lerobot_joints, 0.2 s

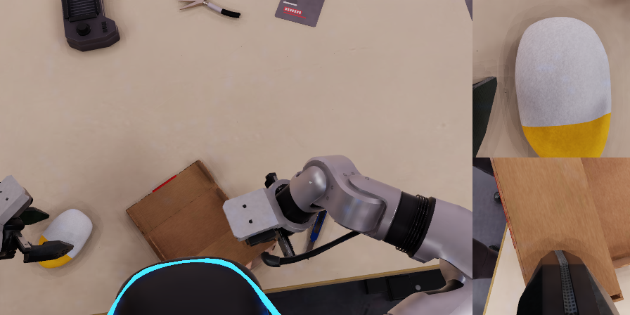R joints -77 -78 58 -31 46 36 61, 201 -66 111, -15 53 -83, 96 26 -1, 0. L joints -42 83 -43 19 -54 23 -65, 264 236 47, 20 -65 -74, -75 -59 32, 81. Camera 31 -32 791, 40 -3 -92, -11 -99 -1
{"right_j1.pos": -76.5, "right_j2.pos": -78.0, "right_j3.pos": 58.3, "right_j4.pos": -30.6, "right_j5.pos": 46.1, "right_j6.pos": 35.6, "right_j7.pos": 60.9, "right_grip.pos": 0, "left_j1.pos": -41.9, "left_j2.pos": 82.5, "left_j3.pos": -43.2, "left_j4.pos": 19.0, "left_j5.pos": -54.2, "left_j6.pos": 22.9, "left_j7.pos": -65.4, "left_grip.pos": 99}

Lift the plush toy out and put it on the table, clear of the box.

{"right_j1.pos": -81.2, "right_j2.pos": -79.9, "right_j3.pos": 55.6, "right_j4.pos": -28.1, "right_j5.pos": 48.5, "right_j6.pos": 36.1, "right_j7.pos": 67.1, "right_grip.pos": 0, "left_j1.pos": -47.5, "left_j2.pos": 85.7, "left_j3.pos": -43.1, "left_j4.pos": 20.5, "left_j5.pos": -52.9, "left_j6.pos": 27.6, "left_j7.pos": -71.2, "left_grip.pos": 100}
